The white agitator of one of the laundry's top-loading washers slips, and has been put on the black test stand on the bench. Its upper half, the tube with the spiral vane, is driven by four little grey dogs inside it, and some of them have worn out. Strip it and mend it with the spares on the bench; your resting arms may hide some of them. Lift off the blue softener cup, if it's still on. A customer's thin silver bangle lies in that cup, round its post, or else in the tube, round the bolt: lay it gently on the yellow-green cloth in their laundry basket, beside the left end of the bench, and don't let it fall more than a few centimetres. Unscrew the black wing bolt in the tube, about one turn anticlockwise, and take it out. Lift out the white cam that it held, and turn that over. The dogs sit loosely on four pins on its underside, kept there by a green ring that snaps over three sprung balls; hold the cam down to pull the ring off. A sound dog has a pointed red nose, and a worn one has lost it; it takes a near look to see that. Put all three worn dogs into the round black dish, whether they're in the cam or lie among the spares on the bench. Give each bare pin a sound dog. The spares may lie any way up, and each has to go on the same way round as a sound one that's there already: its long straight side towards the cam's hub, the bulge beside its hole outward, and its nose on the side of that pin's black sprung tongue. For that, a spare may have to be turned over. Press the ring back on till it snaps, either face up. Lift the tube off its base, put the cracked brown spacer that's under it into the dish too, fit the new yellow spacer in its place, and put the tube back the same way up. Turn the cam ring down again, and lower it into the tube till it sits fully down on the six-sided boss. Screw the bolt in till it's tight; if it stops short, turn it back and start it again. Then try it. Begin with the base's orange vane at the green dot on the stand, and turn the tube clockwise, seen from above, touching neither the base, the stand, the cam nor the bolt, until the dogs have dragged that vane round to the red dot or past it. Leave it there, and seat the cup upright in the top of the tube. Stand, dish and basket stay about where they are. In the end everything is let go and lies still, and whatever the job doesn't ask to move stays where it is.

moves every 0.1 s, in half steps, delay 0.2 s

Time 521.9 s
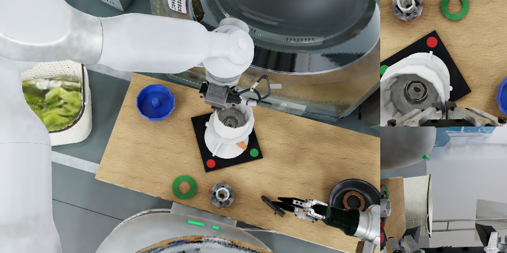C571 R552745285404500527500400500073e629663226 L515736341501600499403501526003e438616324

L500516500e500520502
L500514500
L500514500
L500514500
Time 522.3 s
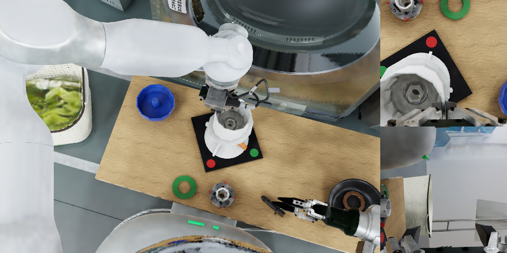C571 R552745285404500527500400500073e629663226 L515739341500600499403501526003e439619324

L500508500
hold
hold
hold
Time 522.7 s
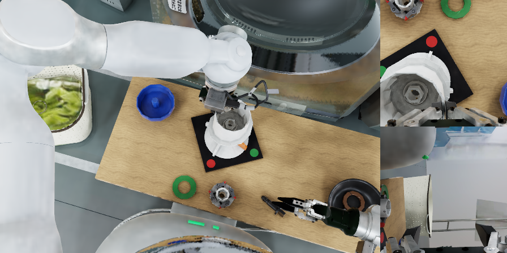C571 R552745285404500527500400500073e629663226 L515741341501600499403501526003e439621324

L500502500500500500540
L500502500500500500540
L500500500500500500540
L500500498500500500540
L500500498498500500540
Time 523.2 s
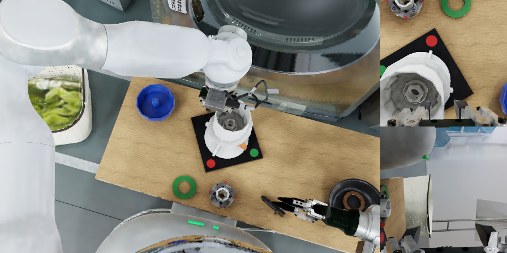C571 R552745285404500527500400500073e629663226 L516741342501600499403501526036e439621324

L500500498498500500529
L500500500500500502514
hold
hold
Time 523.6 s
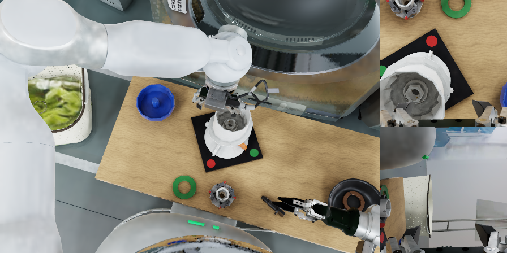C571 R552745285404500527500400500073e629663226 L516741342500600499403500526082e439621324

hold
hold
L498476500
L498450500
L499450496500502498500
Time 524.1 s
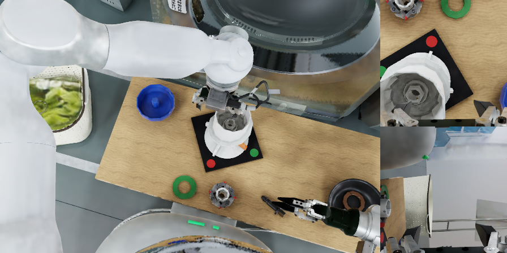C571 R552745285404500527500400500073e629663226 L515741341500600499403500526083e439620324

L499466486500504498500
L484474463500508500500
L475472444500512500500
L483482459500508500500e468496495
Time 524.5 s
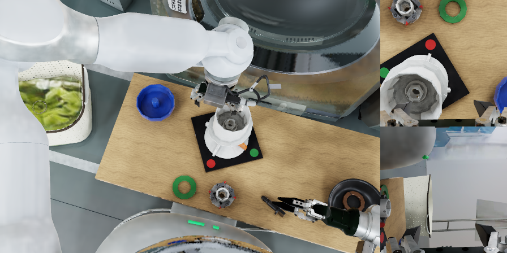C571 R552745285404500527500400500073e629663226 L514733339500600499404500527083e436616323

L480498455500508500500e469508497
L475506442500510498500
L470510431500514500500
L473522434500512500500
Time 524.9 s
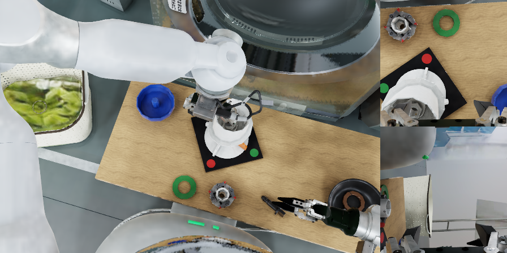C571 R552745285404500527500400500073e629663226 L509730331500600499405500533083e430614322

L475534440500512500500
L474534448498510500500
L480546455498508500500e486538501
L486558466e490550502
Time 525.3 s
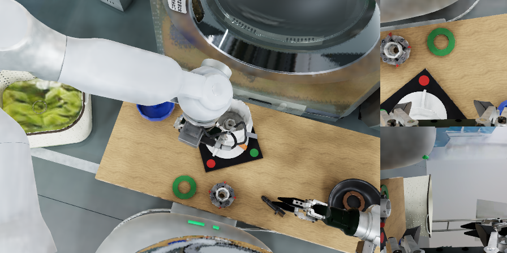C571 R552745285404500527500400500073e629663226 L504735319500600500408500540083e425617321

L486564462498504498500
L487562468498506498500
L485566469498506500500
L487568470
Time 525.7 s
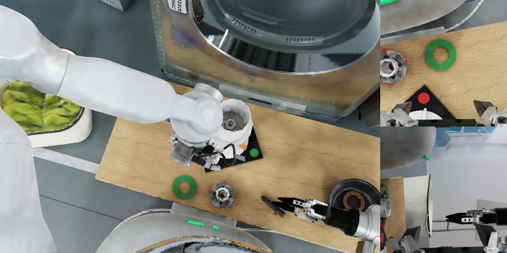C571 R552745285404500527500400500073e629663226 L501746313500600500410500544083e424625322

L492542481
L492542481498504500500
L494556481500506500500
L485566470e503554497
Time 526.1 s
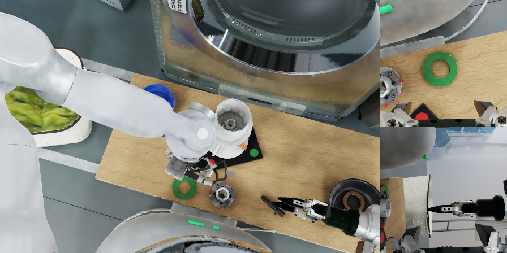C571 R552745285404500527500400500073e629663226 L498757308500600499411500546083e425632322

L492542481e497540495
L495532487500502500500
L498530492
L495532485
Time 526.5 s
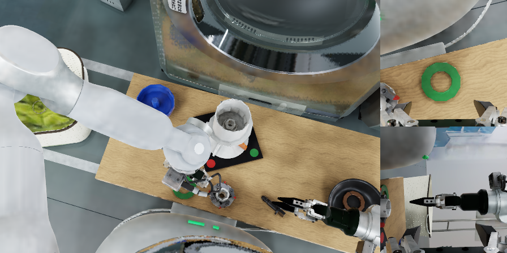C571 R552745285404500527500400500073e629663226 L496767304499600499413500548083e426639322

L495526489500502500500
L498522490
L498518492
L499516494500502498500
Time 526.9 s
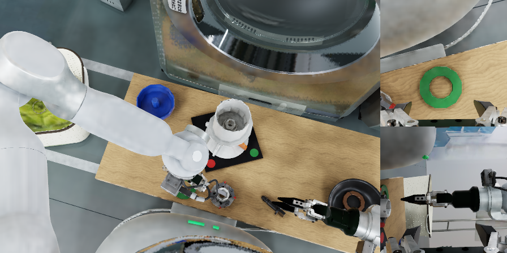C571 R552745285404500527500400500073e629663226 L495773302499600499413500550083e427642321

L499514494
L496514493
L499514494
L499510496
